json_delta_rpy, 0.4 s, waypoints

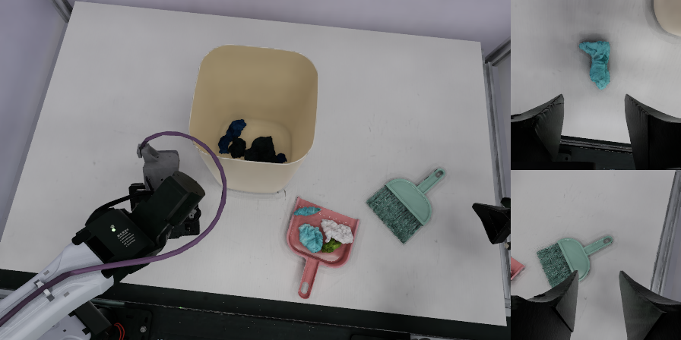R 302 -413 168, 83 26 -50, 29 -96 -1, 48. L 230 181 76, 47 9 -88, 16 -99 -1, 73. Camera 153 16 746, 28 2 -96, 11 -99 2

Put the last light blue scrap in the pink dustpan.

{"right": {"position": {"x": 0.5, "y": -17.6, "z": 8.9}, "rotation": {"roll": -0.5, "pitch": 0.1, "yaw": -3.2}, "grip": 0.51}, "left": {"position": {"x": 9.4, "y": -4.1, "z": -11.0}, "rotation": {"roll": -0.4, "pitch": -2.1, "yaw": 1.0}, "grip": 0.77}}
